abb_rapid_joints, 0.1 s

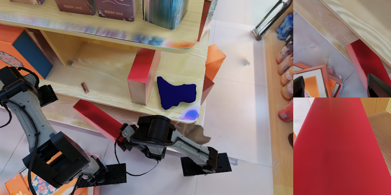R joints 69 142 34 82 17 10, 201 147 181, 58 70 -41, 76 -65 -4, 85. L joints 36 84 78 -58 5 10, 291 424 452, 41 19 -89, 42 -91 0, 70. Camera -89 25 1103, 47 -3 -88, -10 -100 -2
T_ROB_R: MoveAbsJ [68.5,141.6,34.4,81.9,16.6,10.0], vmax, fine, tool0;
T_ROB_R: g_MoveTo 85.3;
T_ROB_L: MoveAbsJ [36.0,83.6,78.2,-57.9,5.0,10.0], vmax, fine, tool0;
T_ROB_L: g_MoveTo 70.3;

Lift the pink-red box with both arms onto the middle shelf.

T_ROB_R: MoveAbsJ [68.5,143.1,36.7,81.3,17.0,8.9], vmax, fine, tool0;
T_ROB_R: g_MoveTo 96.4;
T_ROB_L: g_MoveTo 69.6;
